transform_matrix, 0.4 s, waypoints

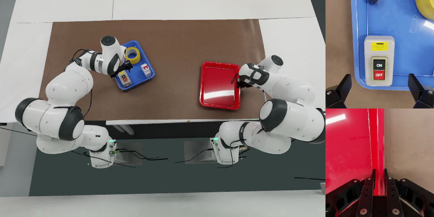R 342 -515 29, 3 18 -98, -16 -97 -18, 18. L 413 256 101, 0 1 -100, 47 -88 -1, 88. Camera -157 2 1181, 30 0 -96, -2 -100 -1
right matrix: 0.986 -0.164 0.029 0.342 -0.167 -0.970 0.177 -0.515 -0.001 -0.179 -0.984 0.029; gripper: 0.018
left matrix: 0.882 0.471 -0.003 0.413 0.471 -0.882 0.006 0.256 0.000 -0.006 -1.000 0.101; gripper: 0.088

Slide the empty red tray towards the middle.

right matrix: 0.991 -0.131 0.031 0.362 -0.135 -0.969 0.208 -0.429 0.003 -0.210 -0.978 0.034; gripper: 0.000
left matrix: 0.881 0.473 -0.002 0.413 0.473 -0.881 0.006 0.256 0.001 -0.006 -1.000 0.101
